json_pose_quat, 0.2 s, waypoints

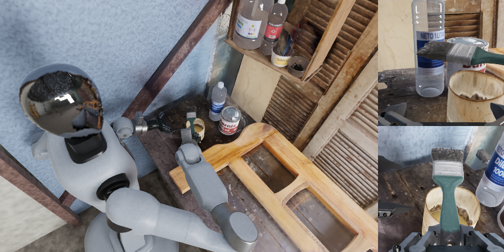R 421 87 166, 46 63 -62, 86 -48 15, 23. L 413 210 127, 94 -17 -29, -17 -98 0, 102. Camera 45 -531 1258, 29 50 -82, 86 -52 -1
{"right": {"position": [0.421, 0.087, 0.166], "rotation": [0.158, -0.760, -0.483, -0.405], "gripper": 0.023}, "left": {"position": [0.413, 0.210, 0.127], "rotation": [0.053, 0.799, -0.070, 0.595], "gripper": 0.102}}

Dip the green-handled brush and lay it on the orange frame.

{"right": {"position": [0.421, 0.087, 0.216], "rotation": [0.106, -0.690, -0.570, -0.434], "gripper": 0.000}, "left": {"position": [0.410, 0.194, 0.112], "rotation": [0.054, 0.801, -0.071, 0.592]}}
